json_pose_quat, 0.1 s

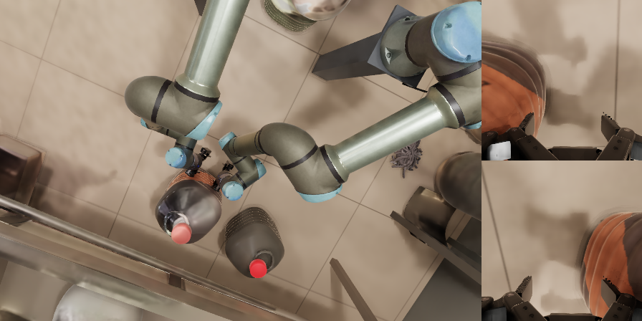R -675 -43 142, -12 17 -98, -98 11 14, 87. L -660 45 158, -15 -37 -92, 98 -18 -9, 86. Camera -314 85 1531, -18 -14 -97, 43 -90 5
{"right": {"position": [-0.675, -0.043, 0.142], "rotation": [0.011, -0.658, 0.746, 0.102], "gripper": 0.087}, "left": {"position": [-0.660, 0.045, 0.158], "rotation": [0.094, 0.748, 0.632, -0.182], "gripper": 0.086}}

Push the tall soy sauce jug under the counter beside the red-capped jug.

{"right": {"position": [-0.692, -0.036, 0.160], "rotation": [0.005, -0.657, 0.746, 0.112], "gripper": 0.088}, "left": {"position": [-0.678, 0.047, 0.172], "rotation": [0.087, 0.745, 0.633, -0.191], "gripper": 0.087}}
